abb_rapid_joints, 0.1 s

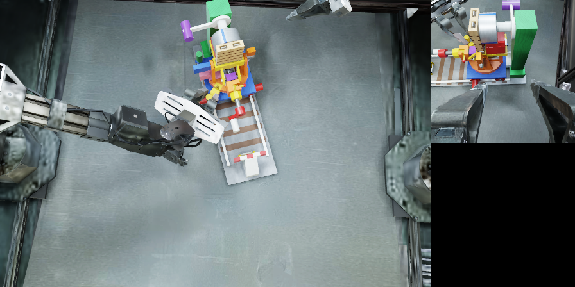R joints -62 9 6 57 71 -96, 291 -113 216, -24 77 -59, 95 30 0, 50. L joints 0 13 25 65 46 71, 142 30 87, 65 -35 -68, -47 -88 0, 12. Camera -184 7 948, 25 1 -97, 5 -100 1
T_ROB_R: MoveAbsJ [-61.6,8.9,6.4,57.0,71.2,-96.0], vmax, fine, tool0;
T_ROB_R: g_MoveTo 50.1;
T_ROB_L: MoveAbsJ [-0.1,13.2,25.1,64.8,45.5,71.0], vmax, fine, tool0;
T_ROB_L: g_MoveTo 12.4;

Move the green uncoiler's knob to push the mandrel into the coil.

T_ROB_R: MoveAbsJ [-61.6,8.9,6.4,57.1,71.2,-96.0], vmax, fine, tool0;
T_ROB_R: g_MoveTo 50.2;
T_ROB_L: MoveAbsJ [-2.1,14.2,23.9,64.1,46.6,70.4], vmax, fine, tool0;
T_ROB_L: g_MoveTo 9.2;
